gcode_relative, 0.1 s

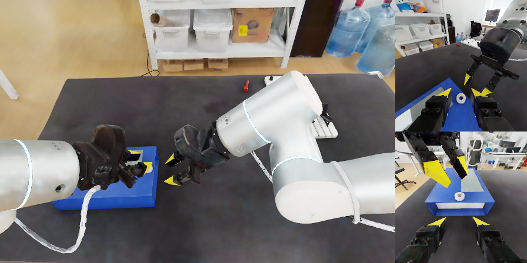R 529 106 40, -2 74 -67, 100 2 -1, 49. L 519 169 102, 54 -51 -67, -68 -73 1, 36. Camera 173 35 595, 67 0 -75, -1 -100 -1

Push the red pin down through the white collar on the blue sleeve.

T1 G91 G1 X7.4 Y-11.7 Z11.0 A-2.7 B-2.0 C2.4 S48.4
T2 G91 G1 X-9.2 Y8.7 Z18.0 A0.0 B0.0 C0.0 S36.0
